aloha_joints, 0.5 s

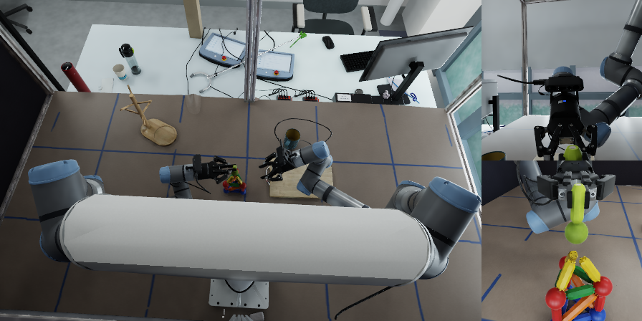R joints 41 -58 73 -2 136 3, 441 -79 168, -13 81 -58, 99 16 0, 54. L joints -30 -122 -70 -215 -101 -20, 419 54 252, 16 -99 0, -99 -16 0, 18. Camera -144 5 1489, 44 1 -90, 4 -100 1
[-0.527, -2.127, -1.217, -3.760, -1.763, -0.351, 0.20, 0.712, -1.009, 1.282, -0.037, 2.380, 0.058, 0.61]

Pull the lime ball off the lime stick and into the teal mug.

[-0.529, -2.124, -1.223, -3.758, -1.764, -0.353, 0.00, 0.699, -0.983, 1.322, -0.107, 2.367, 0.054, 0.61]
